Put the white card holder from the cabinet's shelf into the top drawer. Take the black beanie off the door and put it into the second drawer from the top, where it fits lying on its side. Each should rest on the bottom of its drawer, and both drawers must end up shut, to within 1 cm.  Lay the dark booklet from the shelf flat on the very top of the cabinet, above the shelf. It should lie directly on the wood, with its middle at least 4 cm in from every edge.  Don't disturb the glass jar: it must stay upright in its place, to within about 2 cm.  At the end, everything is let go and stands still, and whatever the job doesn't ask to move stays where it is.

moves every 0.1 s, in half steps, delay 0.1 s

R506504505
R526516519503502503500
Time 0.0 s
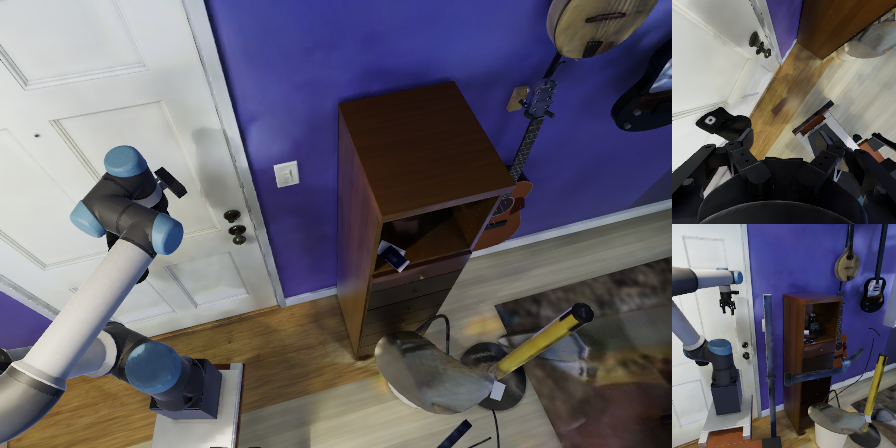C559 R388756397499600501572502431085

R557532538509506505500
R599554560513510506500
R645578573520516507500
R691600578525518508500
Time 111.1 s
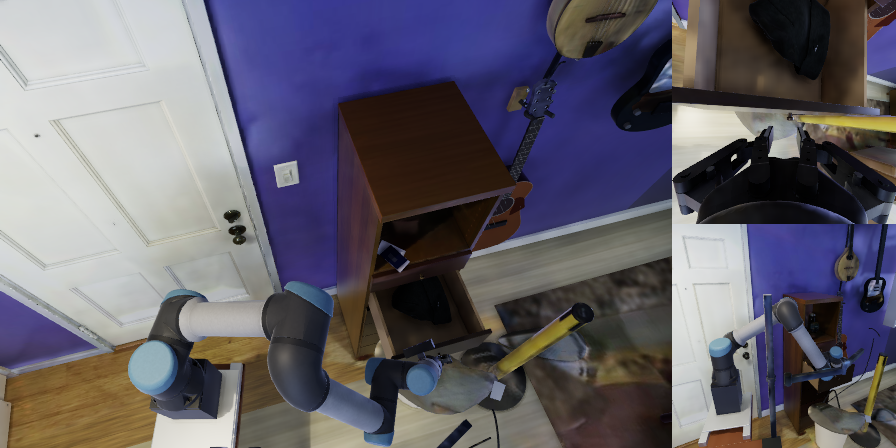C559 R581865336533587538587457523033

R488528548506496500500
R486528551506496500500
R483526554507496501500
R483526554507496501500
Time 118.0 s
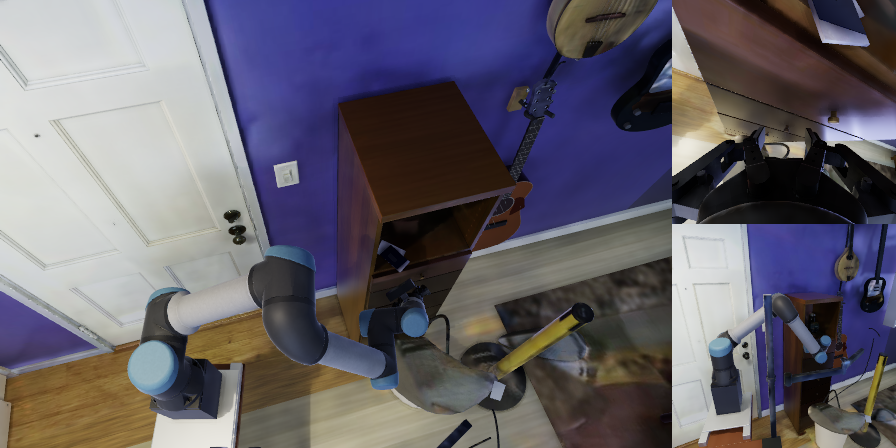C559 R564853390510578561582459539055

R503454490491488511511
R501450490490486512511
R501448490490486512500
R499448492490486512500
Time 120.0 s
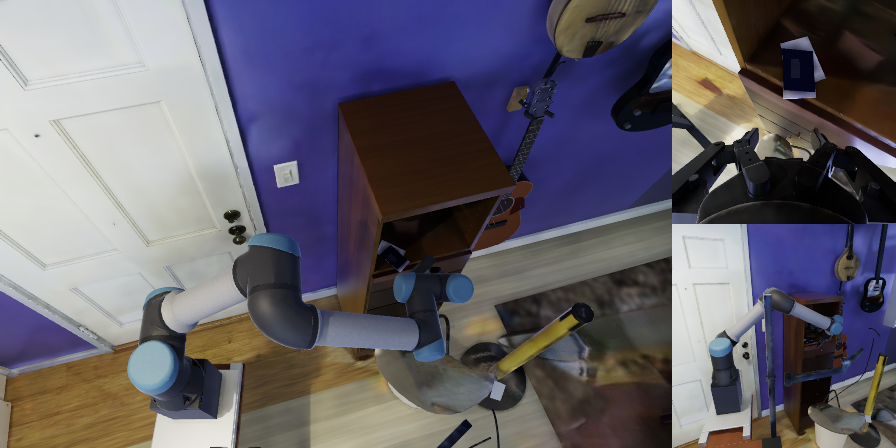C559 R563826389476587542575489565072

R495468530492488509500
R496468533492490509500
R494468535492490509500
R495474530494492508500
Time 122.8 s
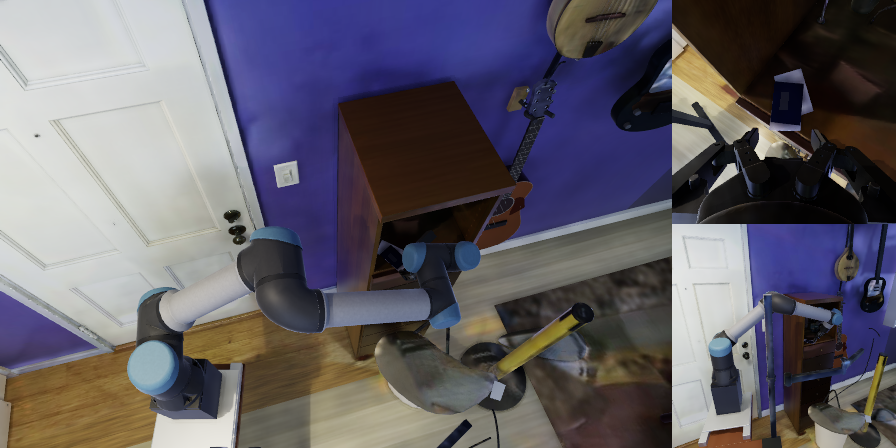C559 R558822402464587533569501572072

R474516525
R478516520
R480518517
R486516514
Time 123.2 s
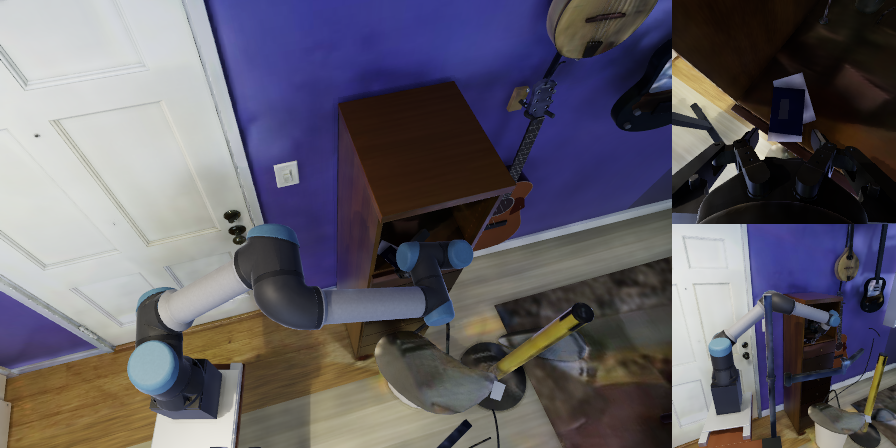C559 R556825405464587533569501573072

R489512509
R494506508
R496500505
R497498503500502497460
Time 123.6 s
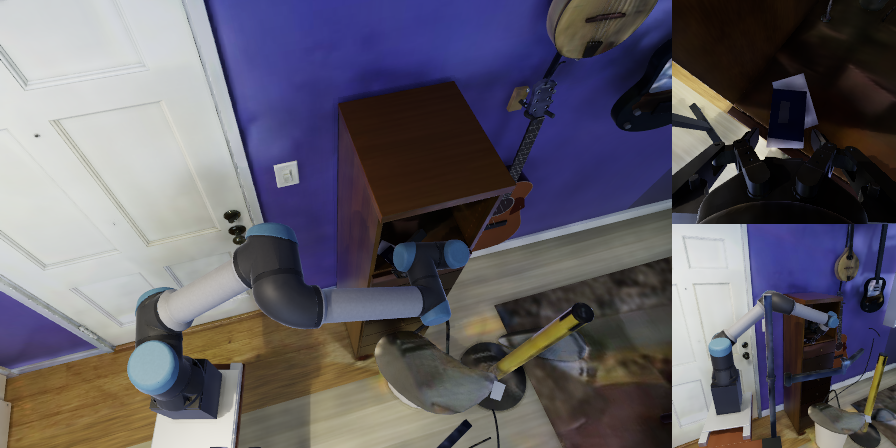C559 R555826406464587533569501573072

R499496502500502497460
R500494503501500498460
R502494501
R502496501500500500460
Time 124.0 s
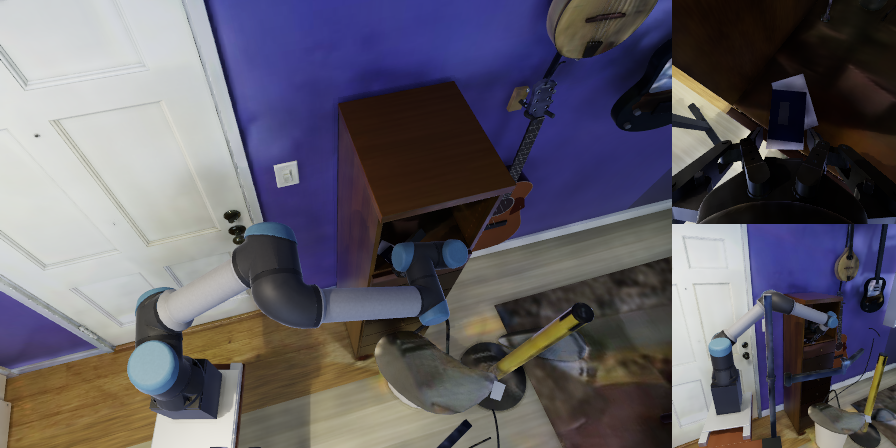C559 R554826406465587534569500572049

R500500500500500500460
R500500500500500500460
R501500498500500500460
hold
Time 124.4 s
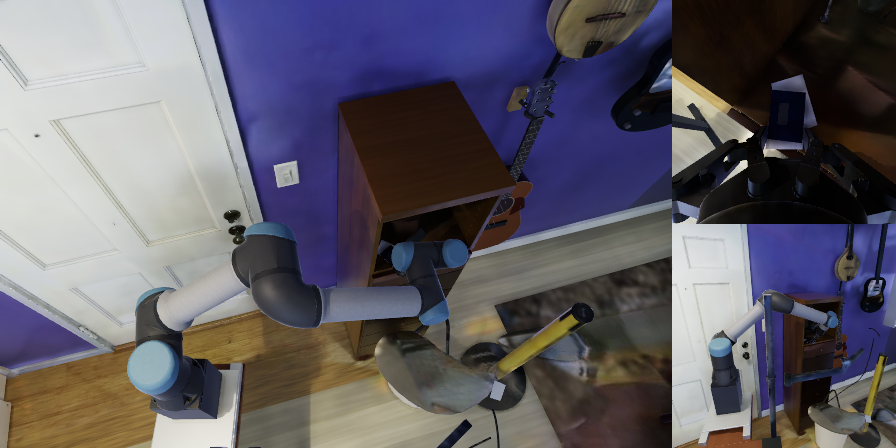C559 R554826406465587534569500572049

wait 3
R501496498
R501490498
R503480497
R504472495
R513466490
R521466484
R528466479
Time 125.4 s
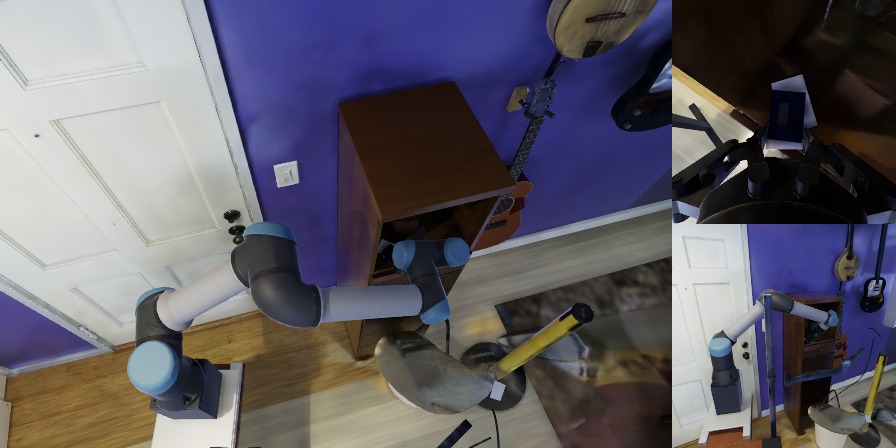C559 R555822405465587534569500572049

R531468476
R532472475
R527480478
R528482476
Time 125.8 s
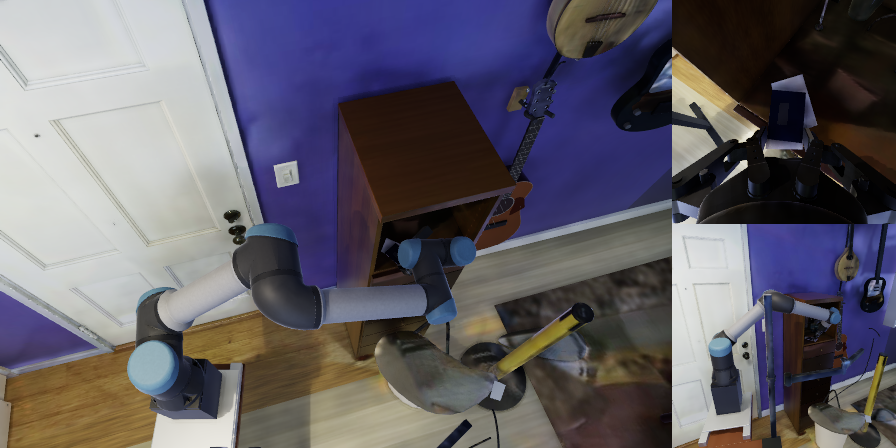C559 R559818403465587534569500572049

R529484478
R532484475
R527488478
R520494483
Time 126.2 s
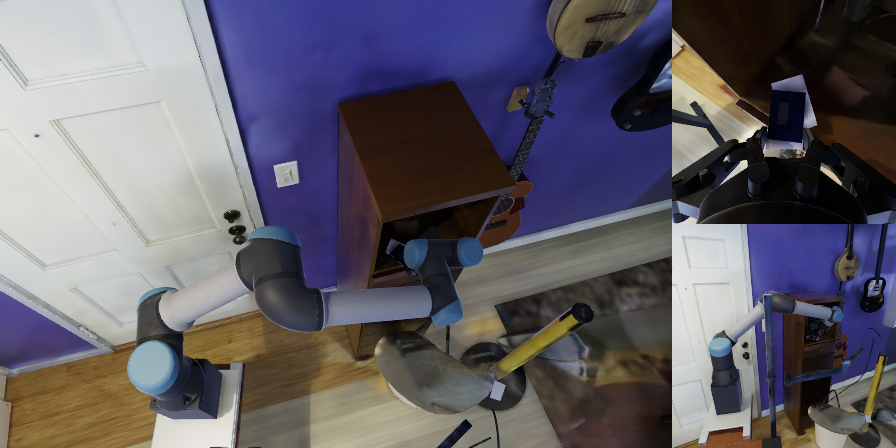C559 R562815401465587534569500572049

R513500488
R508504491
R504506493
R502508494
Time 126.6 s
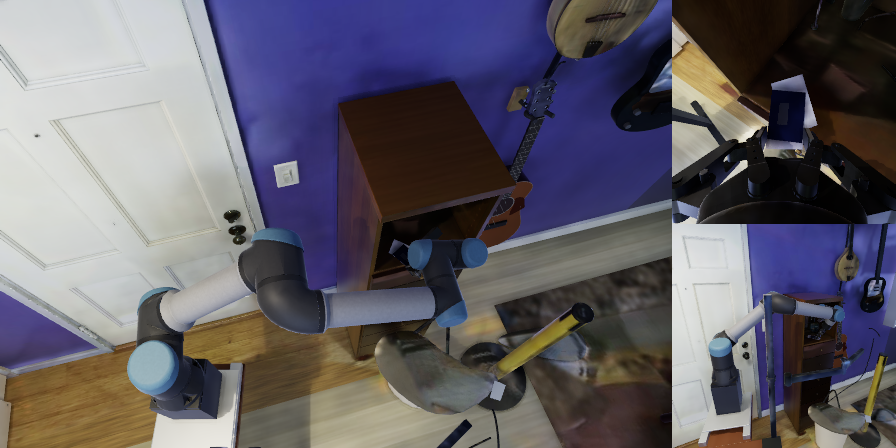C559 R563814400465587534569500572049

R501506496
R500506497
hold
hold
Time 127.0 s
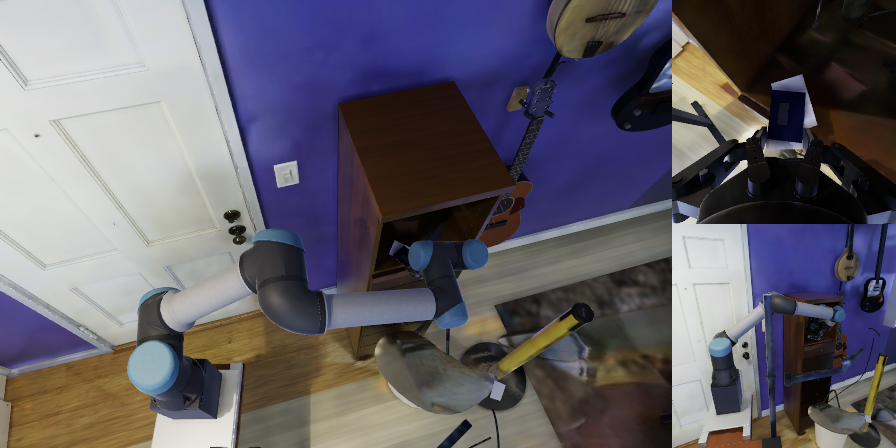C559 R564815399465587534569500572049

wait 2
R507480495500506500490
R525422474498518499490
R548340443497540497490
R566244409497562497490
R556270419497554497490
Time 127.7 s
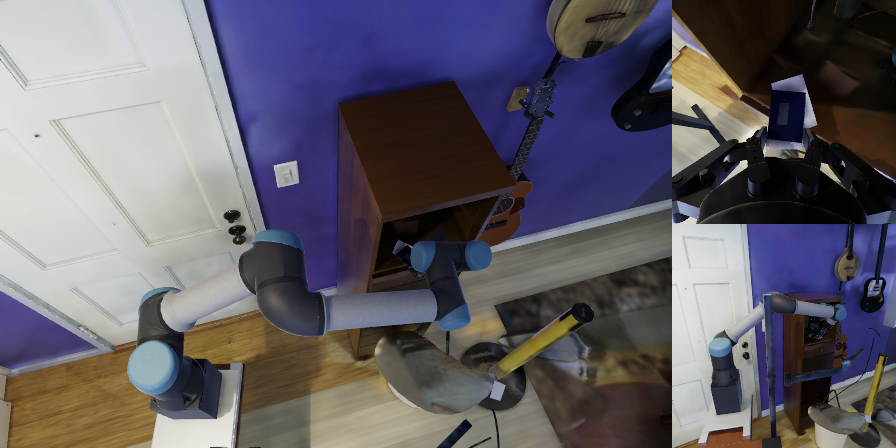C559 R567805395468588536576501565049

R552210395497568497490
R534276419500552497490
R524222397500564497490
R512284421500550497490
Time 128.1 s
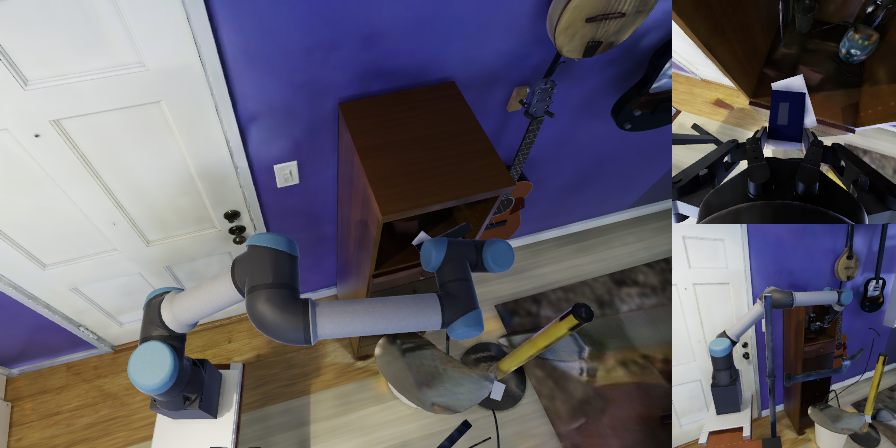C559 R574772382480588542591501541049

R499238402501562498490
R492298425501546498490
R480268415504554498490
R469270416504554498490
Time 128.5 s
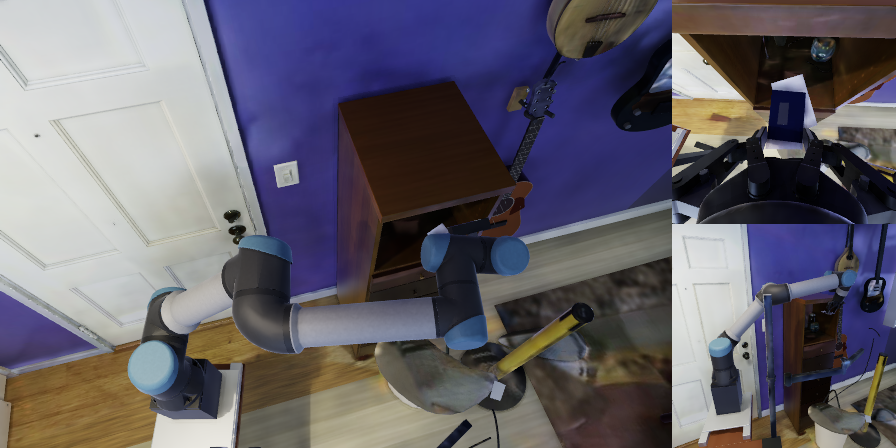C559 R574749373489588546598501522049

R467296428504548498490
R471348447504536498490
R477400468503522500490
R484442484501512498490
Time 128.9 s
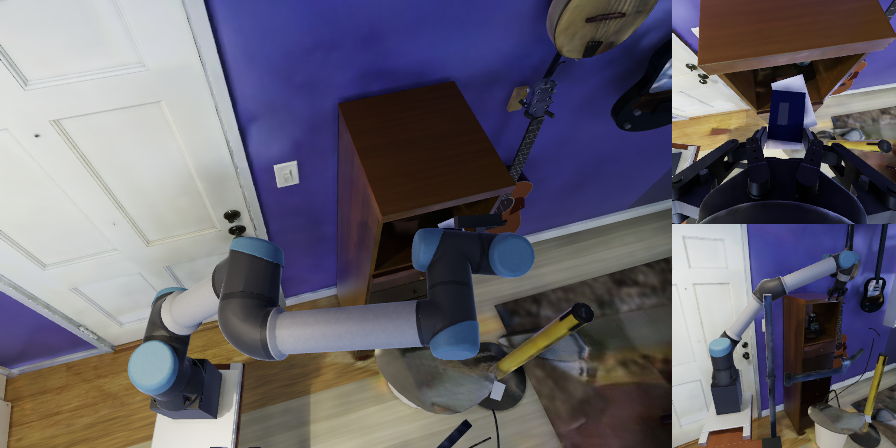C559 R571727365498588548600501504049

R490466494
R494478498
R494484500
R497488500
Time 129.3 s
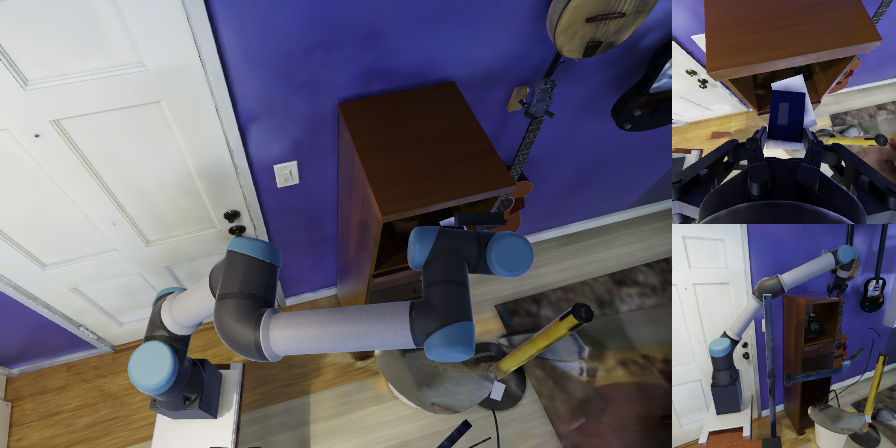C559 R570724364499588548600501501049

R497490500
R499496502
hold
hold
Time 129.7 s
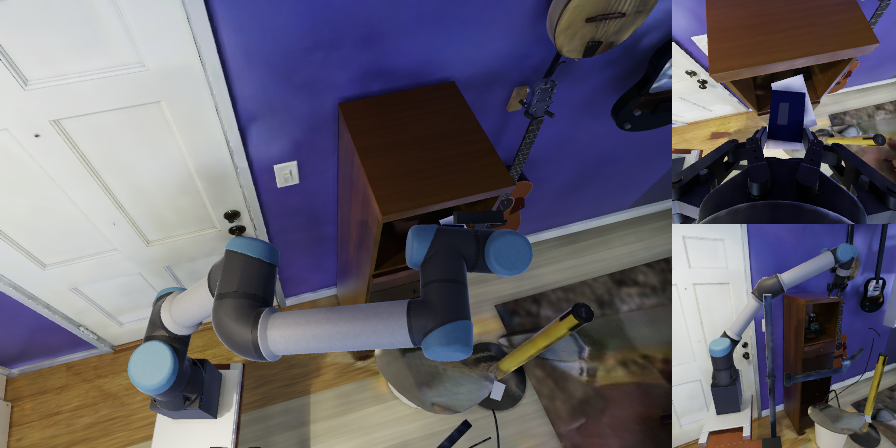C559 R570723364500588548600500501049

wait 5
R497502513
R488498545499506502490
R472494592497512500490
R451490642496520502490
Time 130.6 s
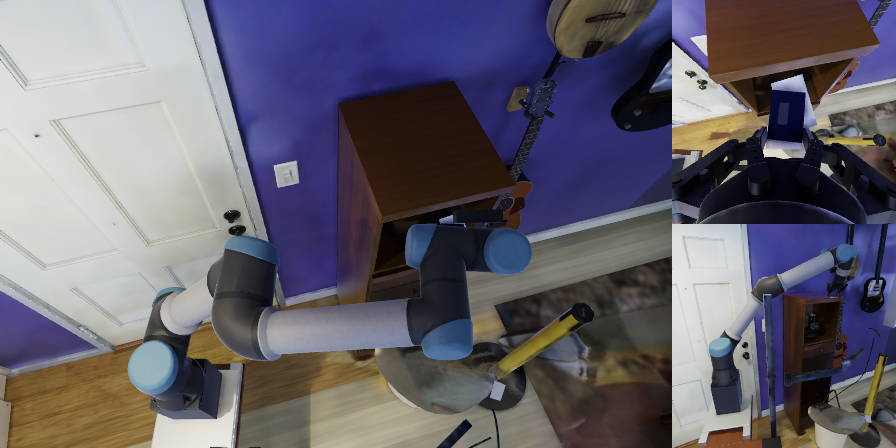C559 R569723369500588548600500499049

R425486685494528500490
R399486713497532500490
R378486722498536499490
R369488711501534498490
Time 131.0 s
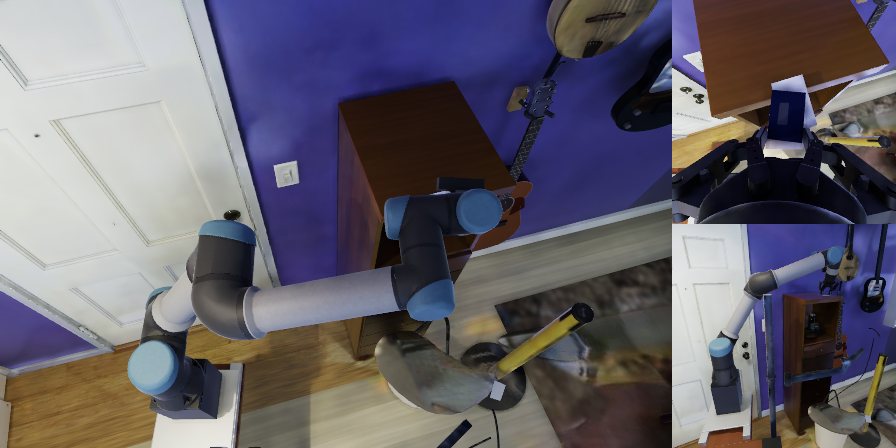C559 R558722392506589546599500486049

R374492684504530498490
R395494639504524498490
R425496591504516498490
R455496553503510500490
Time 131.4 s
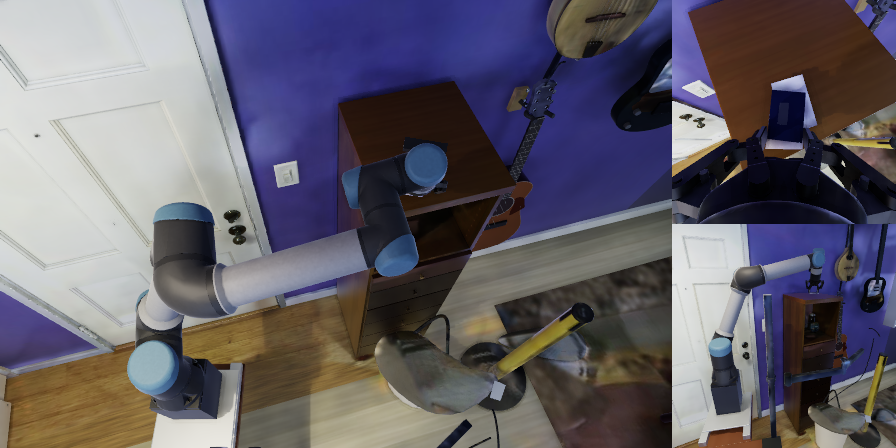C559 R547721410511588546597500476049

R474498528
R486498514
R492498506
R495498503
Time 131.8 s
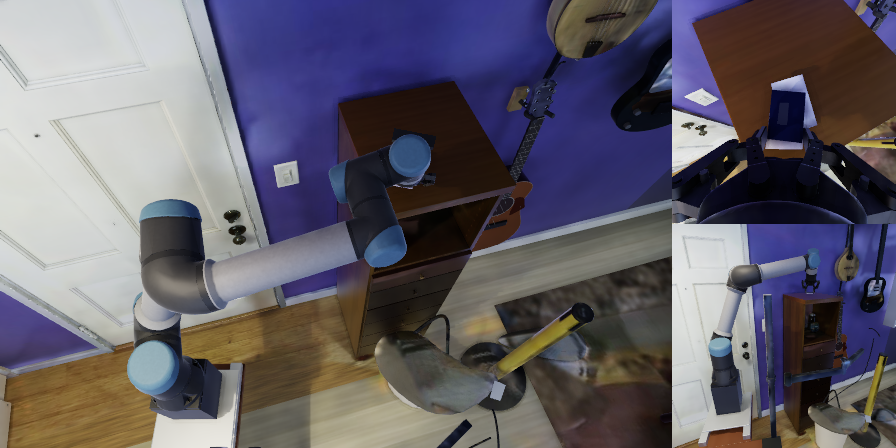C559 R544721413512588547597500474049

R497498503
hold
hold
hold
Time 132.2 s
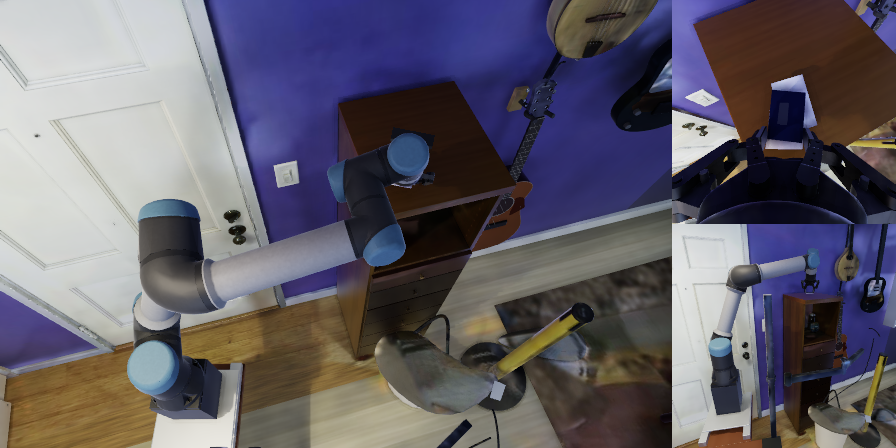C559 R543721413512588547597500474049

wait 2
R501506498
R501514498
R501520498
R501524498
R501524498
R501520498
R500520497
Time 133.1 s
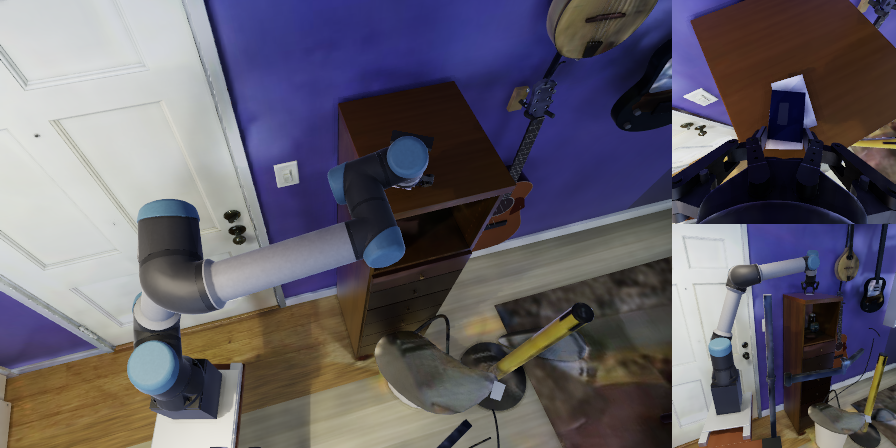C559 R543724414512588547597500474049

R500518497
R500518497
R500516497
R501516498
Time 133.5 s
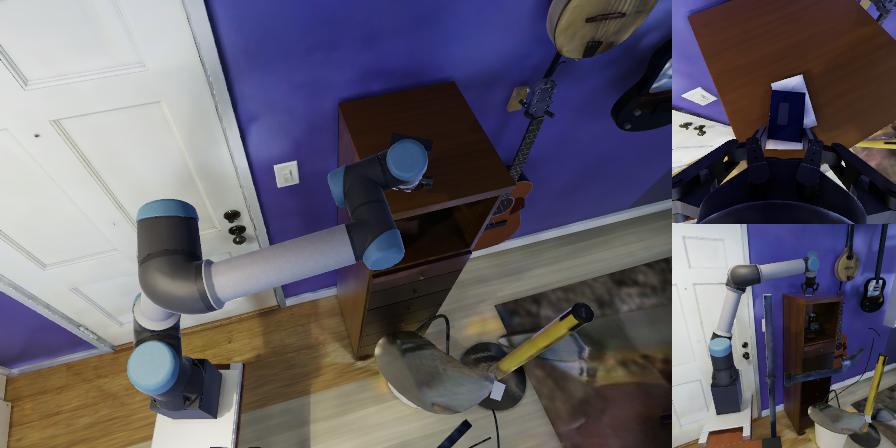C559 R543726413512588547597500474049

R501514498
R501512498
R500512497
R500510497
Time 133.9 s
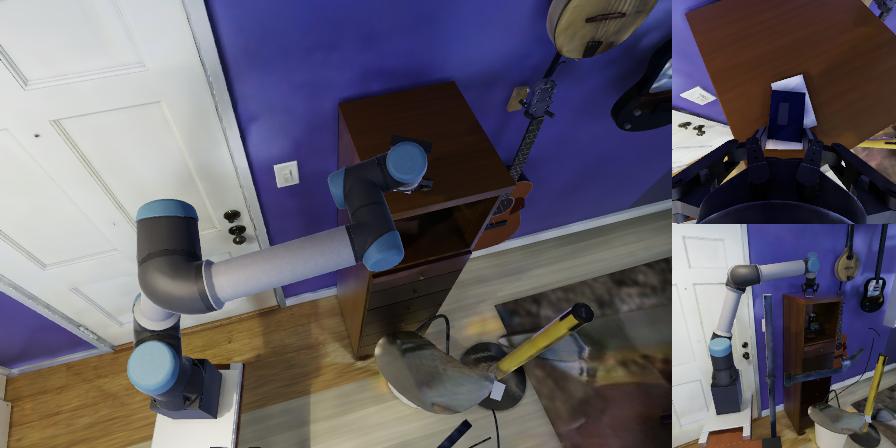C559 R544727414512588547597500474049

R500510497
R500510497
R500510497
R501510498
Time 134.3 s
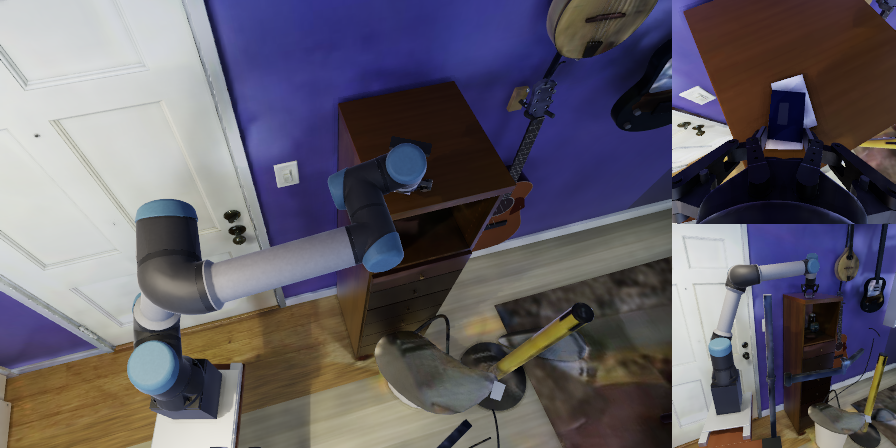C559 R543728413512588547597500474049

R501510498
R501510498
R500510497
R500510497
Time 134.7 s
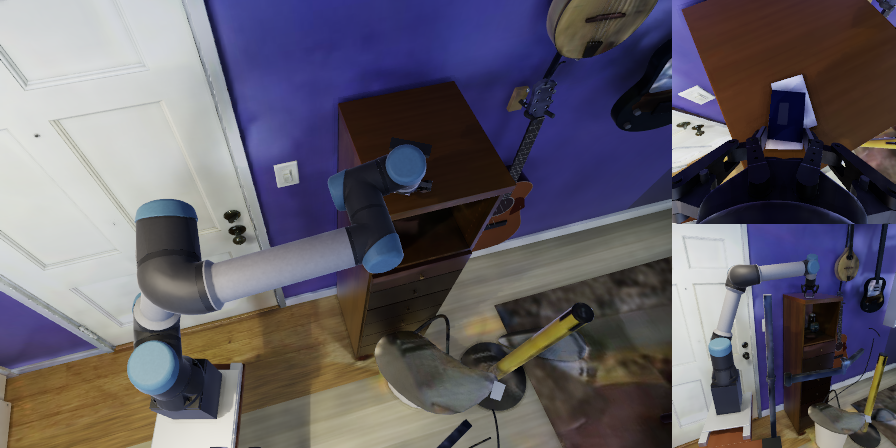C559 R543729414512588547597500474049

R500508497
R500506497
R501504498
R501504498
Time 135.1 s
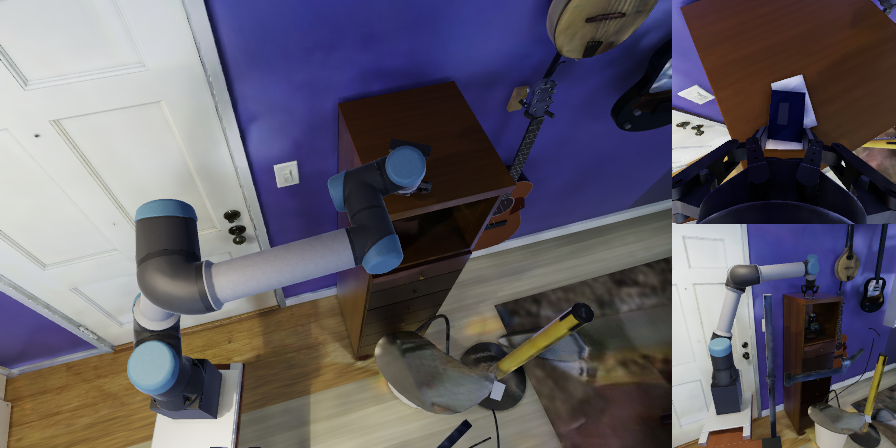C559 R543730413512588547597500474049

hold
R501502498500500500526
R501502498500500500526
R500500500500500500526
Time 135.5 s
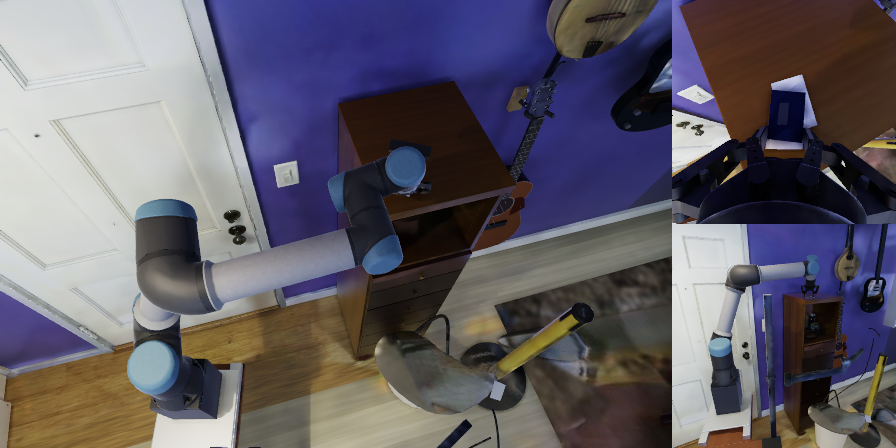C559 R543730413512588547597500474049

R500500500500500500526
R500500500500500500525
R500500500500500500509
hold
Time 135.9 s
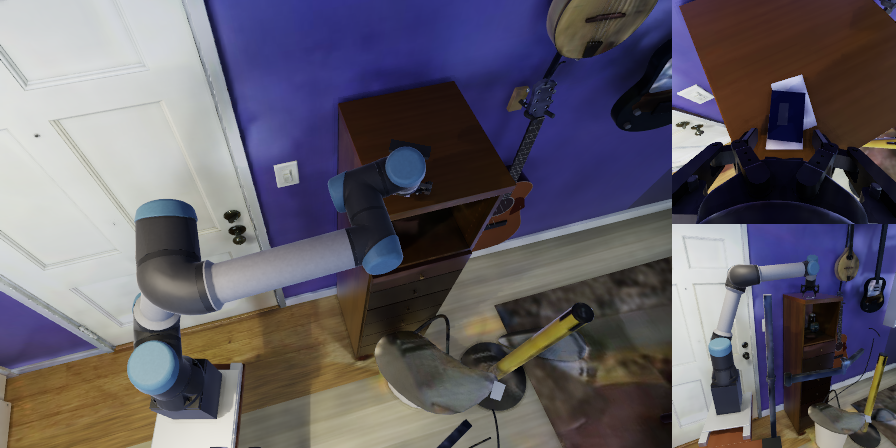C559 R543730413512588547597500474075

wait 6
R500488497
R500476494
R498466493
R498458490
R498454490
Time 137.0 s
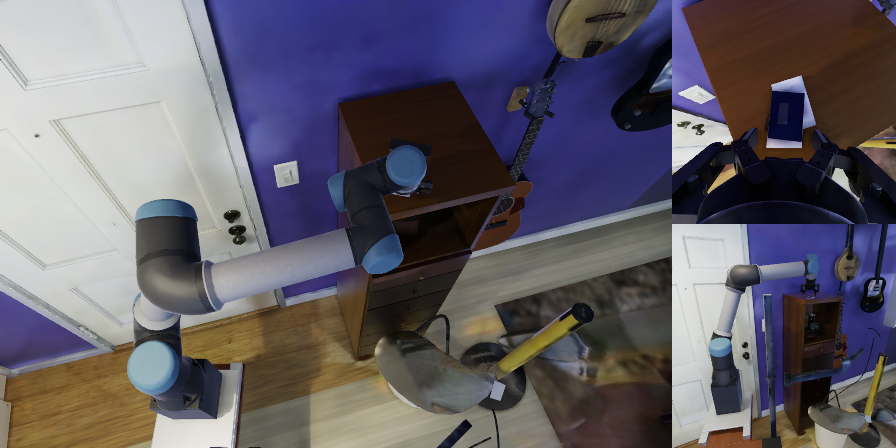C559 R543728413512588547597500474075

R496450489
R496448489
R496448489
R496452492
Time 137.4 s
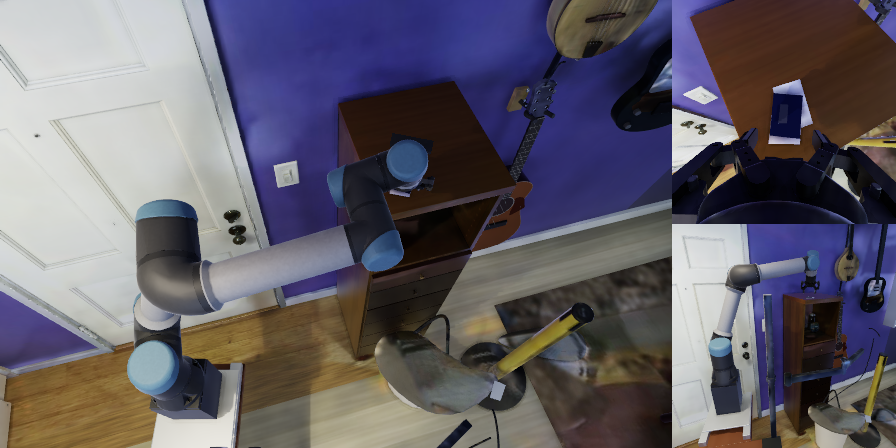C559 R543722411512588547597500474075

R496452492
R498452490
R499454492
R500466494
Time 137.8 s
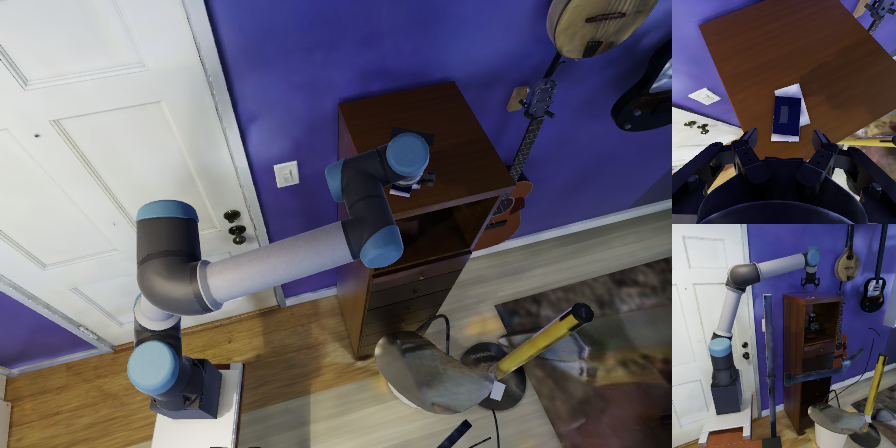C559 R542716410512588547597500474075

R501480496
R501490498
hold
hold
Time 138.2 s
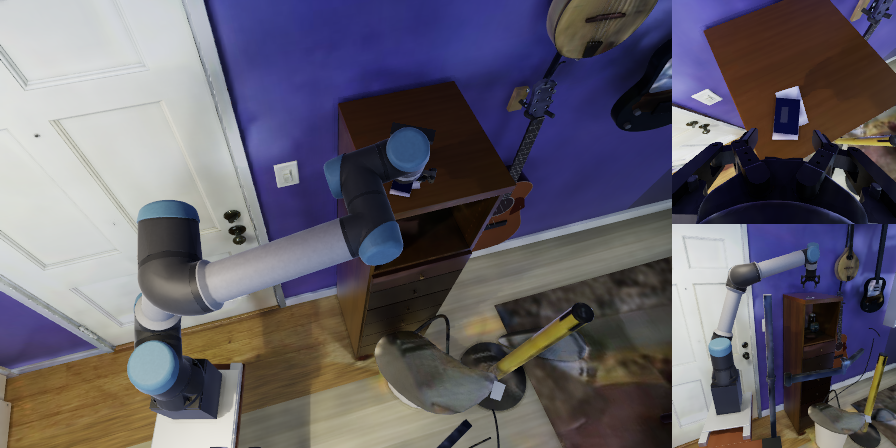C559 R542713410513588547597500474075

R503504500
R503504500
R503504500
hold
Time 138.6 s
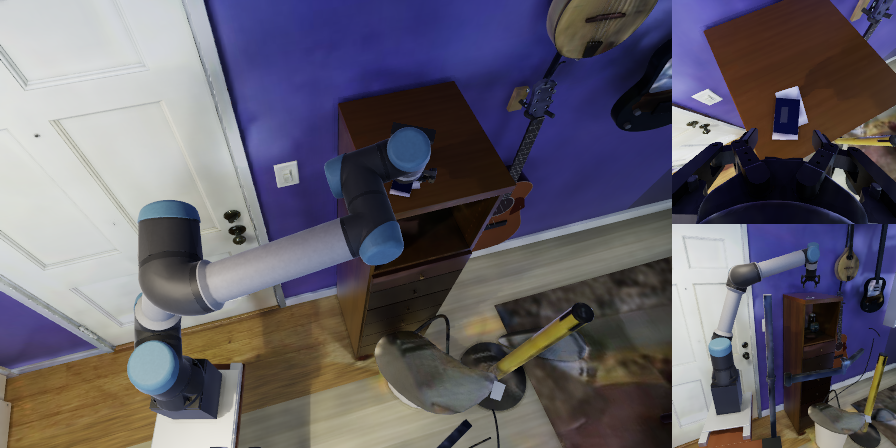C559 R542714410512588547597500474075

hold
hold
hold
hold
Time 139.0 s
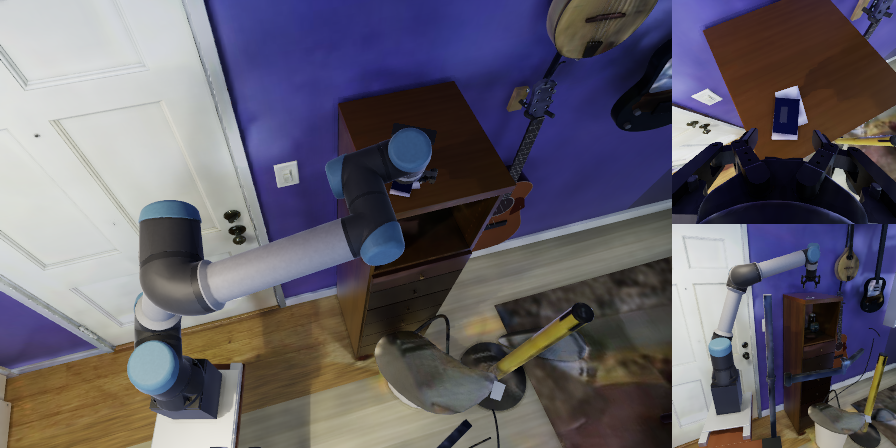C559 R543714410512588547597500474075

hold
hold
hold
hold
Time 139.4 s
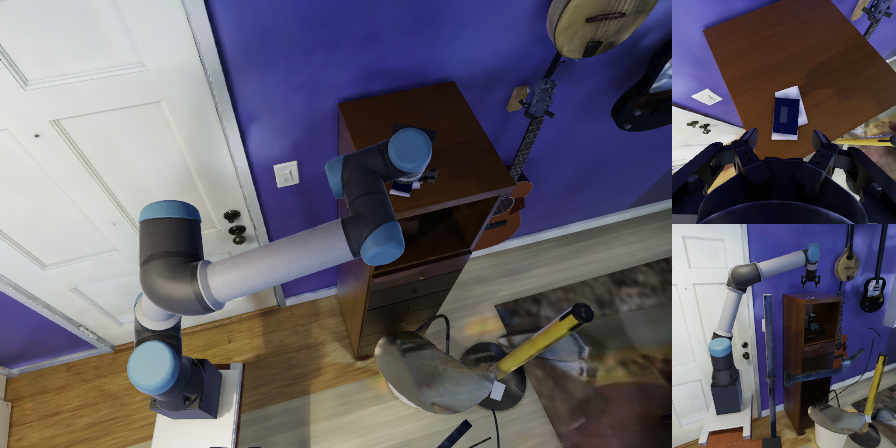C559 R543714410512588547597500474075

hold
hold
hold
hold
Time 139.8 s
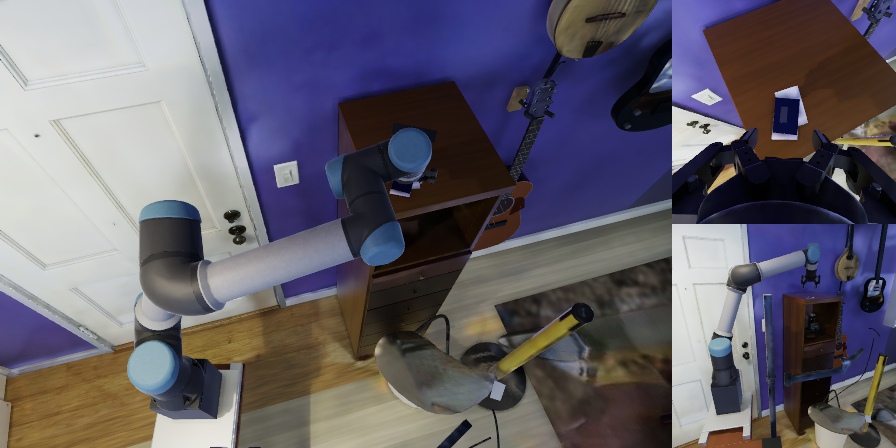C559 R543714410512588547597500474075

done
